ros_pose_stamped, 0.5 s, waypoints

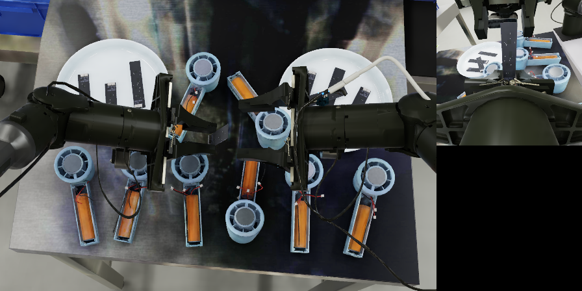R 253 -33 188, 8 95 -30, 99 -4 16, 55. L 259 25 140, 4 -91 -42, -98 6 -20, 19. Camera -20 13 859, 35 -1 -94, 0 -100 1
right_pose: {position: {x: 0.2533, y: -0.0334, z: 0.1881}, orientation: {x: -0.547, y: -0.592, z: -0.468, w: 0.361}}
right_gripper: {position: 0.0545}
left_pose: {position: {x: 0.2594, y: 0.0247, z: 0.1396}, orientation: {x: 0.539, y: -0.648, z: 0.426, w: 0.327}}
left_gripper: {position: 0.0185}

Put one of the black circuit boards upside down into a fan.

right_pose: {position: {x: 0.2503, y: -0.0334, z: 0.1823}, orientation: {x: -0.550, y: -0.596, z: -0.460, w: 0.363}}
right_gripper: {position: 0.0544}
left_pose: {position: {x: 0.2542, y: 0.0153, z: 0.1410}, orientation: {x: 0.552, y: -0.611, z: 0.425, w: 0.377}}
left_gripper: {position: 0.0141}
